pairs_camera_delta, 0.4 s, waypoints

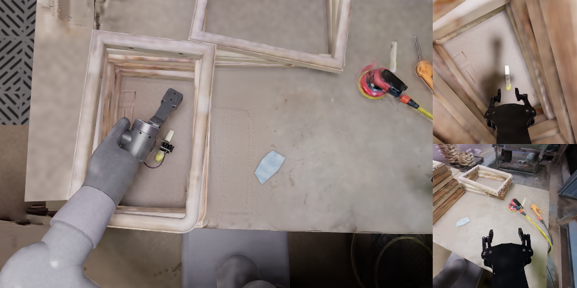R 577 78 899, -34 -68 65, 93 -36 10, 71. L -166 -3 1061, 1 1 100, 91 42 -1, 41. Camera 1164, 7 -12 -99

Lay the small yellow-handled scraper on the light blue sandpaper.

L: position x=+1 y=+16 z=+67 rotation rx=-1.6 ry=-1.6 rz=+0.3 grip=-1
